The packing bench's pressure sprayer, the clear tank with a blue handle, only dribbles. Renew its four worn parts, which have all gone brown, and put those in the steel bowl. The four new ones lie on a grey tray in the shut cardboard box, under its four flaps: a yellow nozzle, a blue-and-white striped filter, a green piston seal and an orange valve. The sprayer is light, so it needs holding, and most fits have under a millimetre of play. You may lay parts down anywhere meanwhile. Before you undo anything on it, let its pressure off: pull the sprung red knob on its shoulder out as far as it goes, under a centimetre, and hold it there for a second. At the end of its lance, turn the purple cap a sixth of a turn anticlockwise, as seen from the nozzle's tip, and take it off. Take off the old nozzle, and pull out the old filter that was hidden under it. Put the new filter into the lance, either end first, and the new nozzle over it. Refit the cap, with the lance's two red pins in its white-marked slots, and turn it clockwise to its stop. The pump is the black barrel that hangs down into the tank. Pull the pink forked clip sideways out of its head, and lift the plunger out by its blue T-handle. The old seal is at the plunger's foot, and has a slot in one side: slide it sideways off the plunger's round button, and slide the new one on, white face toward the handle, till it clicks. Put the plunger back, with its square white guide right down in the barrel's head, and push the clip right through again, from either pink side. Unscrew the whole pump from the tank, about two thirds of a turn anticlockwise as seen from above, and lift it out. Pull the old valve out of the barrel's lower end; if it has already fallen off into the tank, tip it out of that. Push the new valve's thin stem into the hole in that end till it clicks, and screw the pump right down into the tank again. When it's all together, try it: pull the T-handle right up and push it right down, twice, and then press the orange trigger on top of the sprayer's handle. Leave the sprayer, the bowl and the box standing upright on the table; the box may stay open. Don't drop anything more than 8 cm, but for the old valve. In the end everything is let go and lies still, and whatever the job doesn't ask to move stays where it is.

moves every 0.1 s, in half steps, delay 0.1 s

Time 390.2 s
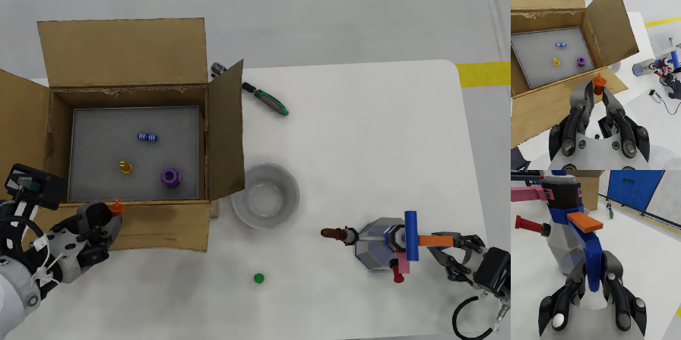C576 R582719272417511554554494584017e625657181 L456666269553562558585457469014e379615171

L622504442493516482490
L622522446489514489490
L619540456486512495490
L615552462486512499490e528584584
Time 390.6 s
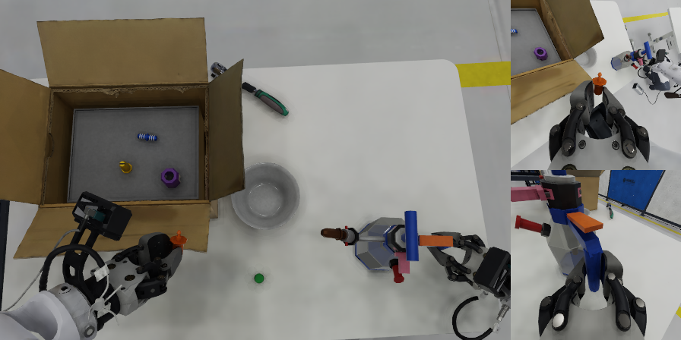C576 R582719272417511554554494584017e625657181 L483673258563562547578448465013e382624182

L608572469483508507490e544600591
L602576481483502509490
L591588488485500515490
L583602490485500519490
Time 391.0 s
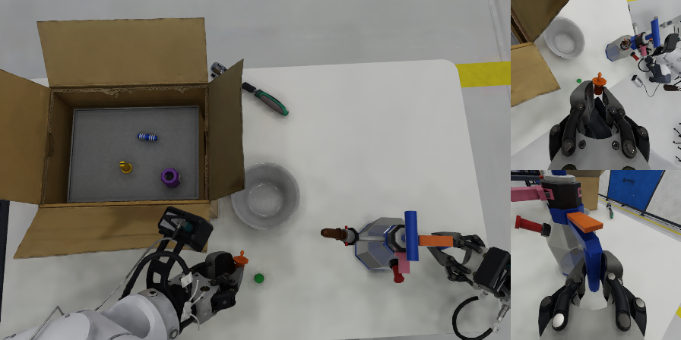C576 R582719272417511554554494584017e625657181 L500687254558571539581450470013e392638198

L572608497484496523490
L564612504486492527490
L553618510490490529490
L547626515490492529490e611580520
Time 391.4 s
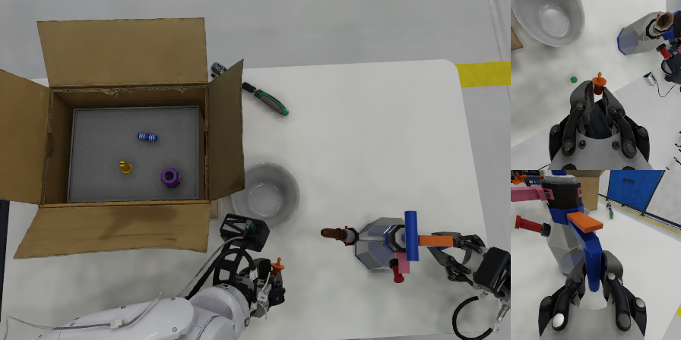C576 R582719272417511554554494584017e625657181 L513710254542584533591463479013e410652210

L525576510495492520490e592614448
L522570507495486520490
L525586518496482526490e618590440
L527590512493486520490e603558463
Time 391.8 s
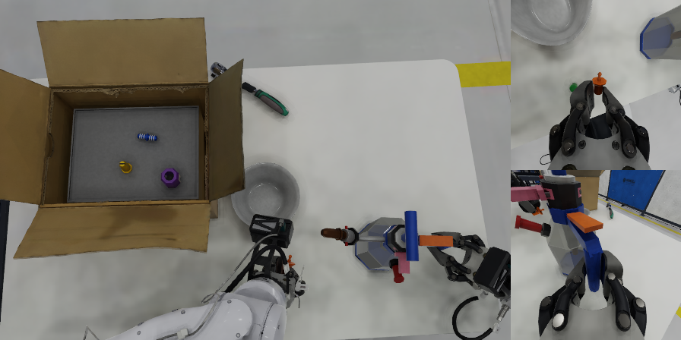C576 R582719272417511554554494584017e625657181 L518728257524591534597480485013e428668206

L517568509493492510490
L504546524500494504490
L508540523
L505524512500500500518e524516478
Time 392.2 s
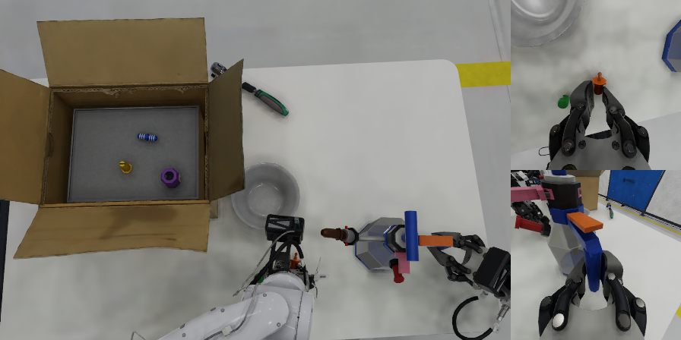C576 R582719272417511554554494584017e625657181 L521740259519593531598484489013e440674202

L501506508502500500518e513512481
L502496504500498498515
L500496506
L502494506
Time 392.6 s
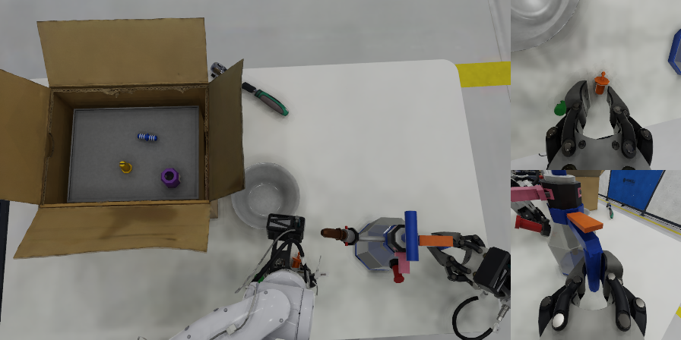C576 R582719272417511554554494584017e625657181 L521741259518593531598484489029e443675199

L502496506
L502496504
L500496504
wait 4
R500488494500510500490 L495472492502500498500
R501478490500518500490 L491444483502498496500
